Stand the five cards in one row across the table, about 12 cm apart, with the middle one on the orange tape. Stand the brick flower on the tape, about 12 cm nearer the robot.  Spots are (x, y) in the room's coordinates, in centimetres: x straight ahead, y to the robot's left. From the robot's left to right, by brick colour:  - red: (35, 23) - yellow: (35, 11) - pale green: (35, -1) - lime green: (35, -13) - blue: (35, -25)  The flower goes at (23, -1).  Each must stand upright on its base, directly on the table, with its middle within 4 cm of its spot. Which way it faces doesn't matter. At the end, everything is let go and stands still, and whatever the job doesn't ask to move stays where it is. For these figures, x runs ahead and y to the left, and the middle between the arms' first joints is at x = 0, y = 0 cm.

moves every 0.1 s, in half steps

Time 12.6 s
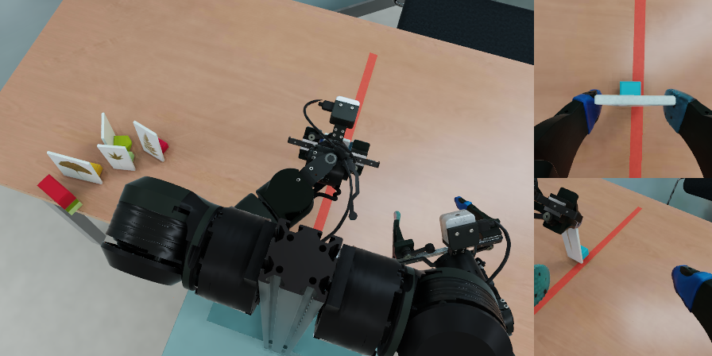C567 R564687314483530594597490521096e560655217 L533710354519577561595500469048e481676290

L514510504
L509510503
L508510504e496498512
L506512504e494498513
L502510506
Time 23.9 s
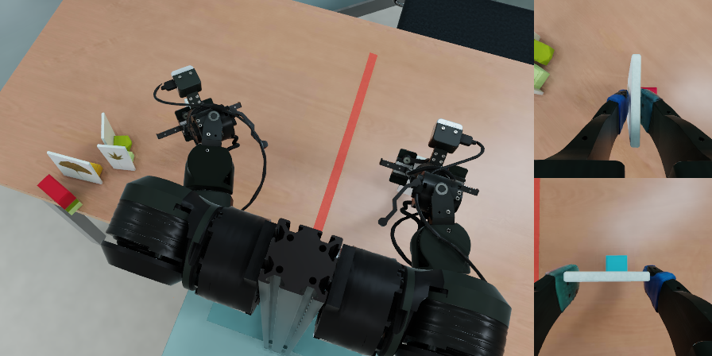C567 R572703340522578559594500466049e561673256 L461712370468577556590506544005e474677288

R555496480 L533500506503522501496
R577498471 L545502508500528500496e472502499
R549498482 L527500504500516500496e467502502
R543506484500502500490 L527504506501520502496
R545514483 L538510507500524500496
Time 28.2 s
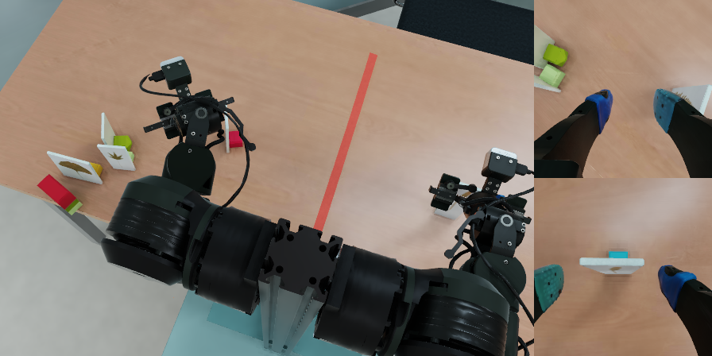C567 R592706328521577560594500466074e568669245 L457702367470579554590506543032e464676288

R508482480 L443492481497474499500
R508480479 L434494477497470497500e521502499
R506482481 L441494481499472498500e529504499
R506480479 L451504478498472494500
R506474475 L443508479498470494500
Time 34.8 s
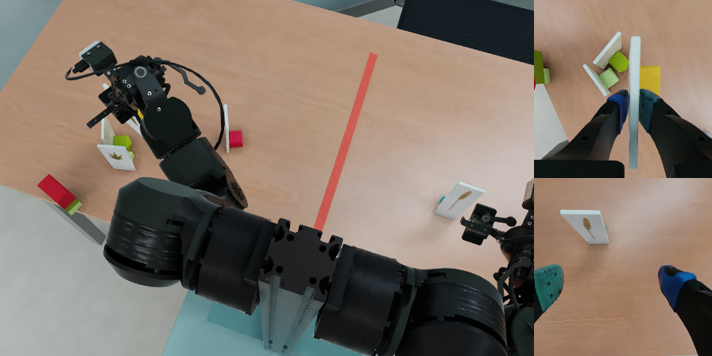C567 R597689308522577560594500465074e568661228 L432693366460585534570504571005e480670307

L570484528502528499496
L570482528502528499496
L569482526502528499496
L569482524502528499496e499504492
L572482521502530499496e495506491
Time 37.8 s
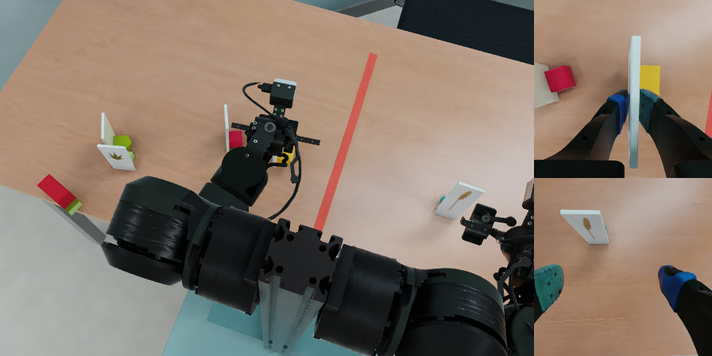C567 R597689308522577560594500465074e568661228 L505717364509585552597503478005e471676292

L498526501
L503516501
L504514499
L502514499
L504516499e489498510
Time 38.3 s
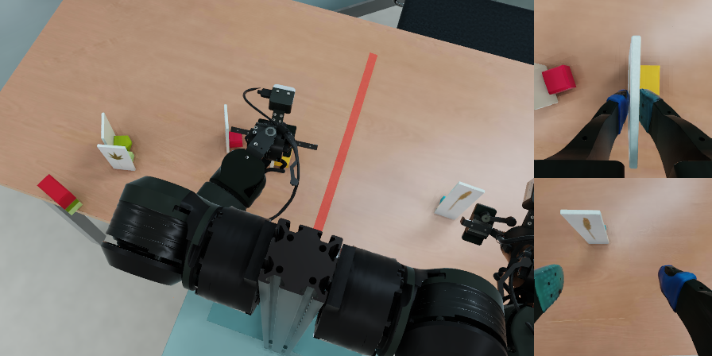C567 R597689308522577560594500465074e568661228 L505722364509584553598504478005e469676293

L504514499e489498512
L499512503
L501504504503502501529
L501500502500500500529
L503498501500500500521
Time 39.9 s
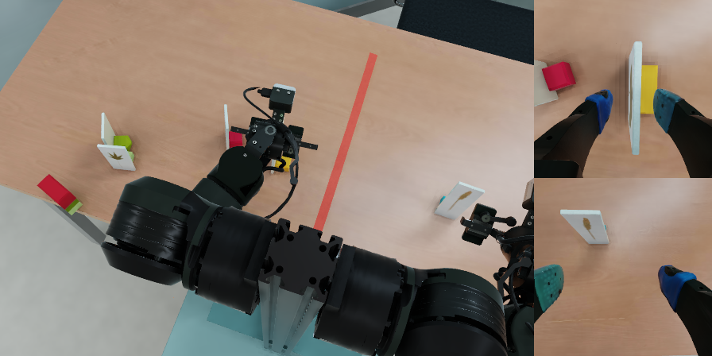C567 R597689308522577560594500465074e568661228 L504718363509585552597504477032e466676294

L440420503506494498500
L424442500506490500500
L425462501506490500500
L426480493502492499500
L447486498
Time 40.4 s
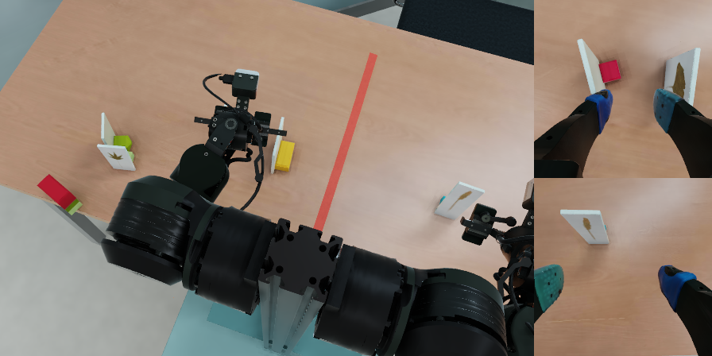C567 R597689308522577560594500465074e568661228 L487707364505583556599504485032e455674291

L447488498502494499500
L438488497504494499500
L419488497504492501500
L444492497503494501500
L445494499503494501500
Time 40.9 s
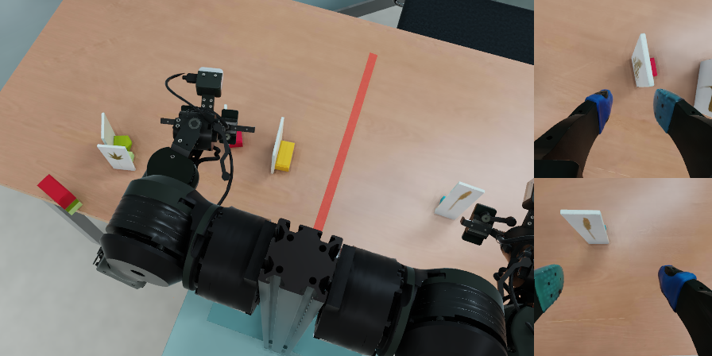C567 R597689308522577560594500465074e568661228 L473705363503582557599503491032e448672286

L436494498504494501500
L417494498505490503500
L444496497503494501500
L444500497503494501500
L436504498503494501500
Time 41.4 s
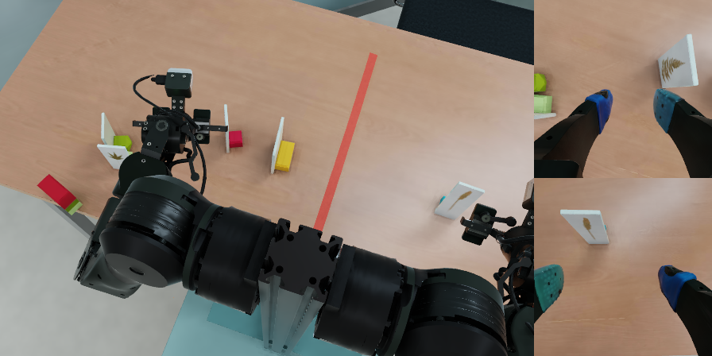C567 R597689308522577560594500465074e568661228 L459704363500580560600503496032e442670282

L419508497503490501500
L442506498503492501500
L442508496501492502500
L434508496503494501500
L417512496503490503500
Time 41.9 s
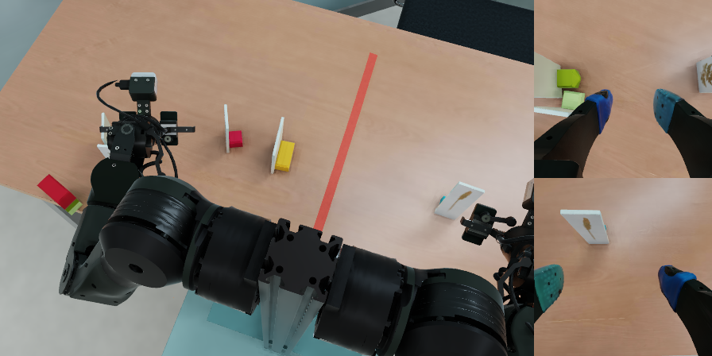C567 R597689308522577560594500465074e568661228 L443706363495579562600504503032e439667278

L442508496501494502500
L446510495500494500500
L436510498504494501500
L423514496503490501500
L444510495501492502500
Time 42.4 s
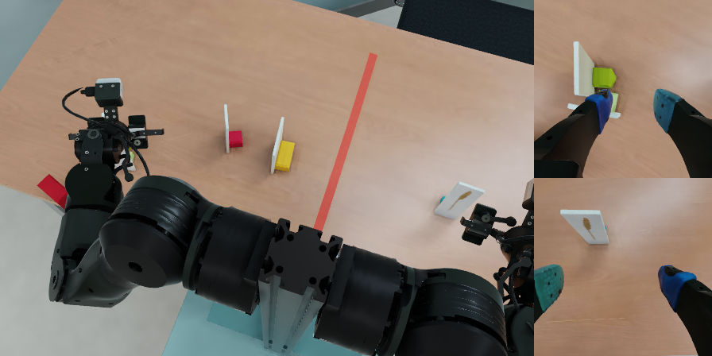C567 R597689308522577560594500465074e568661228 L428709362491577563600504509032e437665276

L453506497
L459506497503496501500
L457506497
L467506496
L472504499500498500500
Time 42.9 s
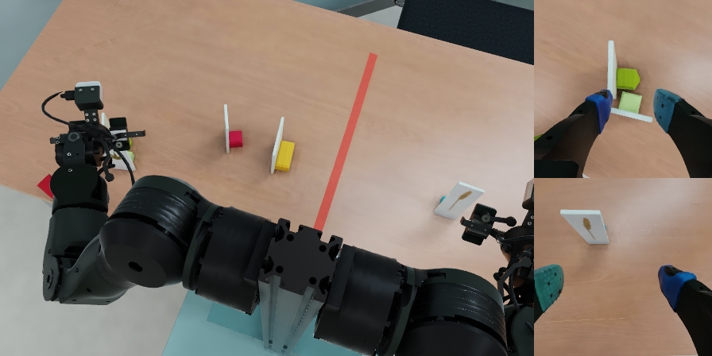C567 R597689308522577560594500465074e568661228 L420710362489577563599505512032e435664277

L477502499
L481502500502496499500
L483500499
L483500499
L483502499
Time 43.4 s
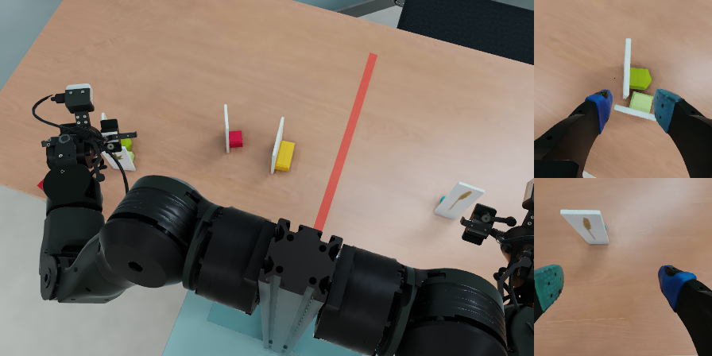C567 R597689308522577560594500465074e568661228 L415711361488577563599504514032e435664277

L487500500
L494498502
L499496503
L499496503
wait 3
L500514513501502502500
L499532523501506502500
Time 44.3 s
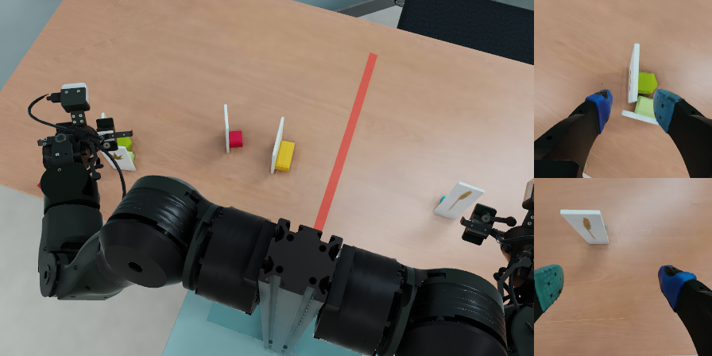C567 R597689308522577560594500465074e568661228 L414712363488576564599505513032e435664279

L500548527
L496554527
L496548527
L497540522
L497530516
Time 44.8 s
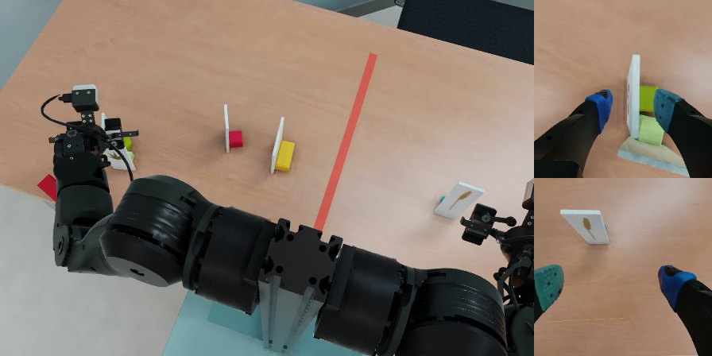C567 R597689308522577560594500465074e568661228 L413723369489576564599505512032e437665289

L497524511
L498512507500500500468
L501504502500500500468
L500502500498502501481
hold
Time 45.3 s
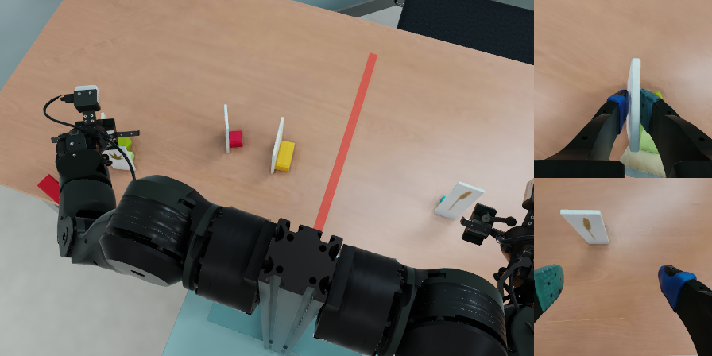C567 R597689308522577560594500465074e568661228 L413725371489576564599504512005e437665292

hold
hold
L500476500
L500452500
L503416501
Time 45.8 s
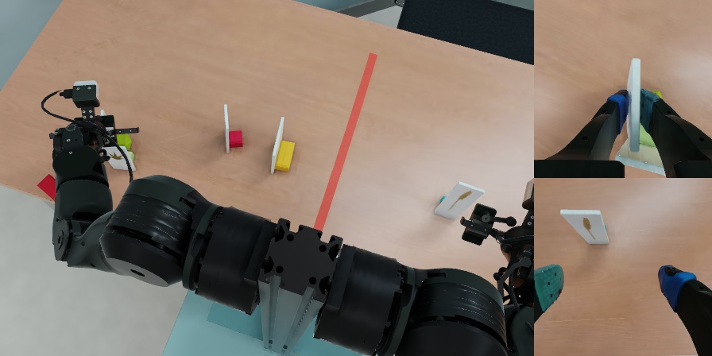C567 R597689308522577560594500465074e568661228 L414720370490577563599504510005e436664290

L504394501
L505426503
L501470504
L501500496
L501504496
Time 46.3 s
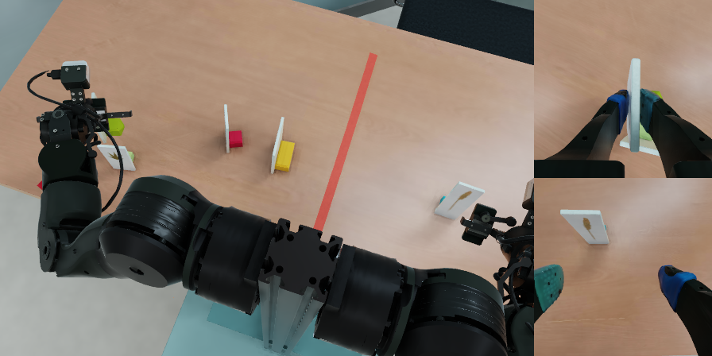C567 R597689308522577560594500465074e568661228 L414707371489576565599505510005e433662286

L501504496
L501504497
L501502497
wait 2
L501504497
L501504497
hold
L508480498500502500496
L513460496
L544442494502510499496
L569436492503516501496
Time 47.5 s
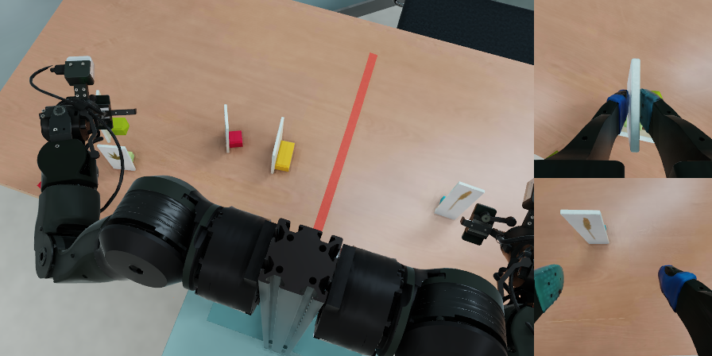C567 R597689308522577560594500465074e568661228 L420701369492577563600505506005e432662284

L581450490504520501496
L578470489502518499496
L575480486500518500496
L548486493502512499496
L550492492500512500496
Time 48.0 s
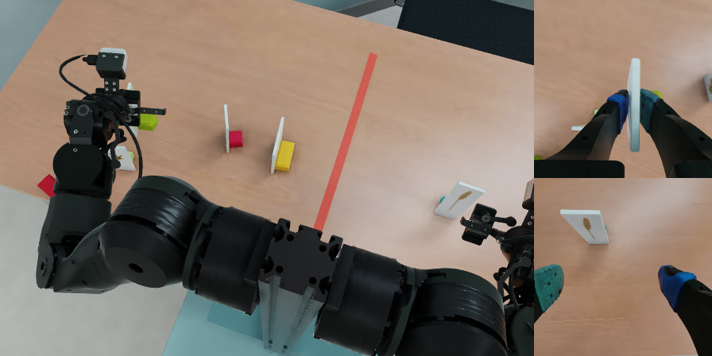C567 R597689308522577560594500465074e568661228 L435694367501576565600505493005e433663281

L561494488498512501496
L578490487500518500496
L550492492502512499496
L551492494502512499496
L562494490500514500496
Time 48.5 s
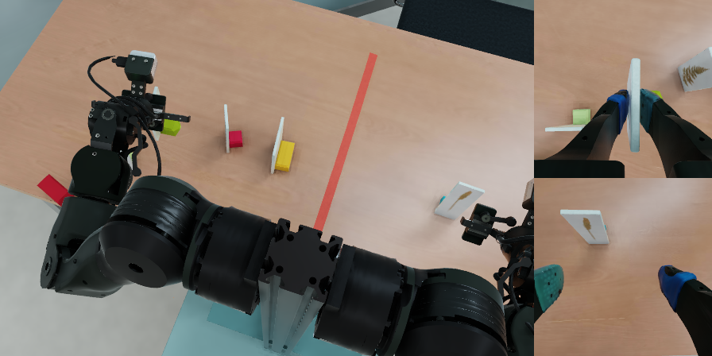C567 R597689308522577560594500465074e568661228 L449693365508576564598505483005e434664280

L580492488500518500496
L551492494502510499496
L553492493502512499496
L562494490502514499496
L582492488501518497496
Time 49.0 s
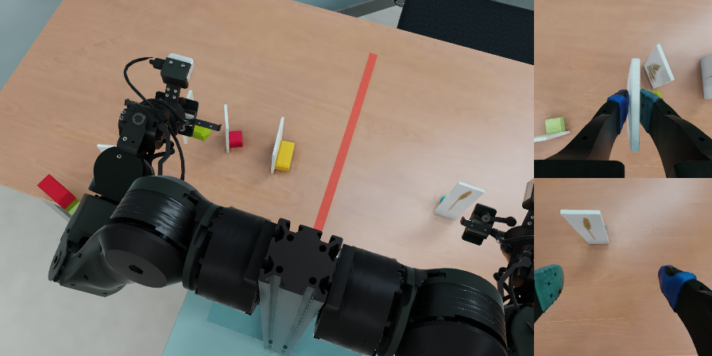C567 R597689308522577560594500465074e568661228 L465692362515576563596505471005e436665282

L553494493500512500496e502502512
L551494494502512499496e503502516
L560498491502514499496
L580498488502518499496
L552498491500512500496
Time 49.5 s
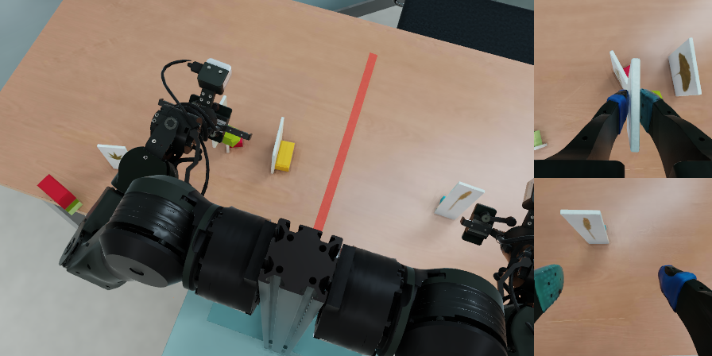C567 R597689308522577560594500465074e568661228 L479692359522577560592505460005e439667286

L553498493501512497496
L561502493502514499496
L582504486499518498496
L550502492500510500496
L551502494502510499496
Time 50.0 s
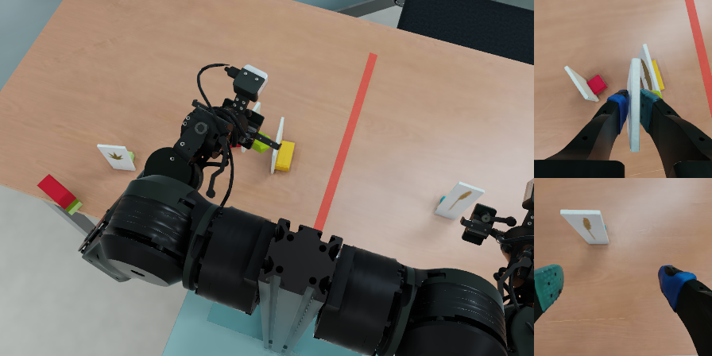C567 R597689308522577560594500465074e568661228 L493692357529576558587505451005e444670290

L560506491500512500496
L580508487499518498496
L548504493500512500496
L548504493500512500496
L560506491500512500496
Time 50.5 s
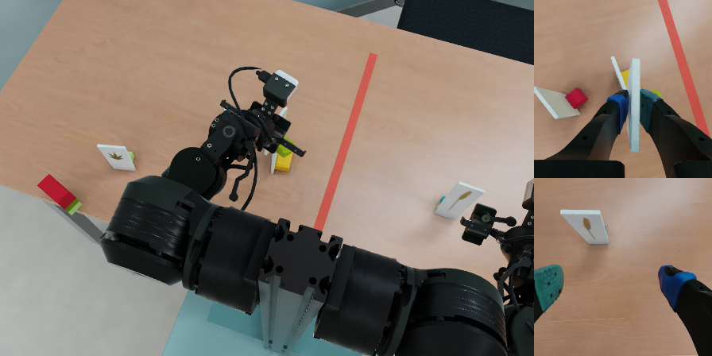C567 R597689308522577560594500465074e568661228 L507694355535576555581505442005e451672293

L580506487499516498496
L550504492500512500496e521502520
L549504495500512500496e519500521
L559506493500514500496
L578506489502516499496
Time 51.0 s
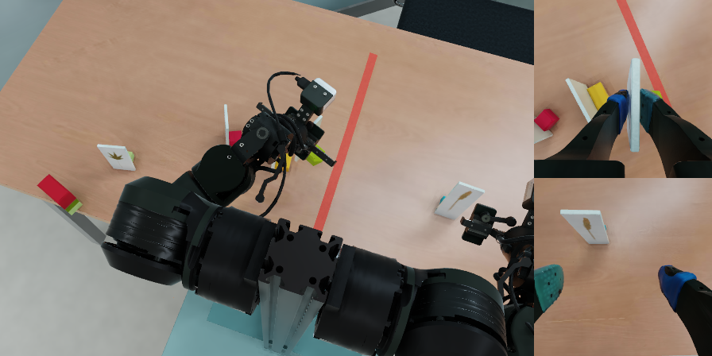C567 R597689308522577560594500465074e568661228 L522696352541576550574504433005e459673298

L550504492502510499496
L550504492500512500496
L560508491500514500496
L578506489502518499496
L548506493500512500496
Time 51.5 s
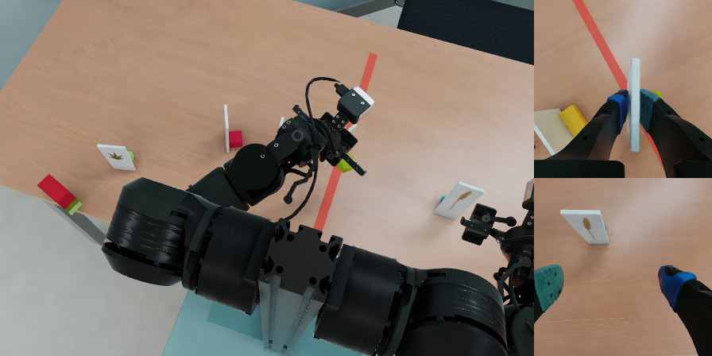C567 R597689308522577560594500465074e568661228 L537697349547576545566504425005e468674301

L545510496500510500496
L556520492500512500496
L573522486500516500496
L546516491501510502496e521488525
L539524496503510501496e516488524
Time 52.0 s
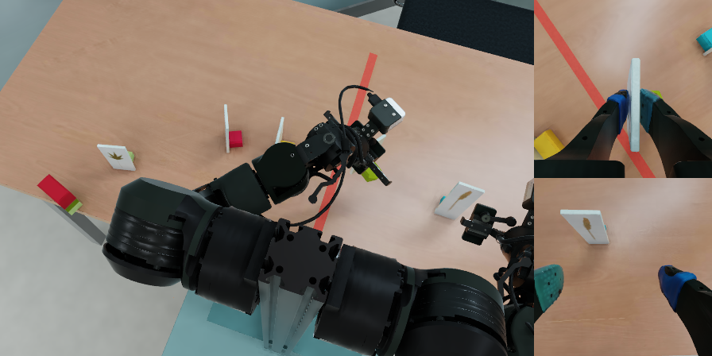C567 R597689308522577560594500465074e568661228 L550701347551576540558503419005e476672304

L544538500503510501496
L554550491501512502496
L547556489501512502496
L532560494501508502496e525488513
L520556498499504503496e520488515
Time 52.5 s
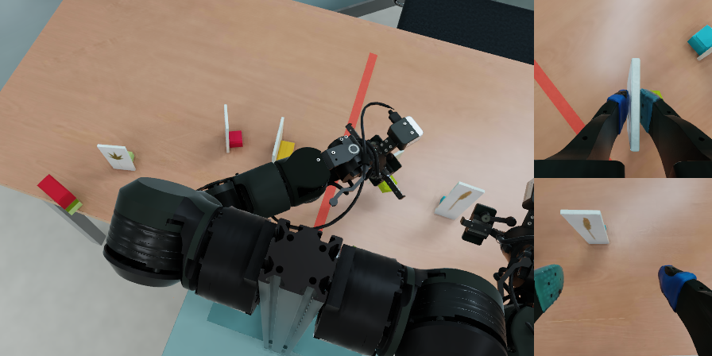C567 R597689308522577560594500465074e568661228 L560714345555576536551504414005e482670306

L509530503
L507522502
L506524500
L504528499500502500496
L504524499e506492511
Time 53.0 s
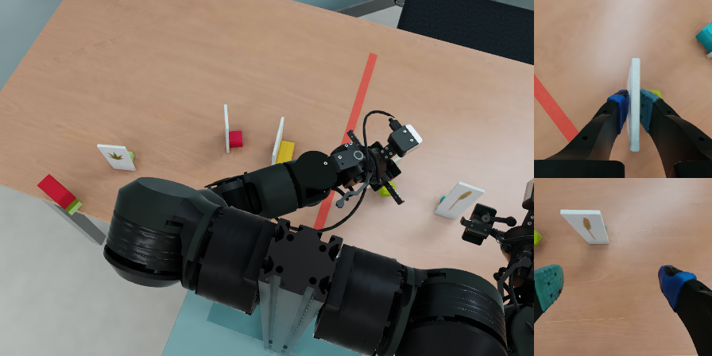C567 R597689308522577560594500465074e568661228 L562720345555576535550504414005e485669306

L504518499e504490513
L501514504
L499514504
L501514502
L502514499
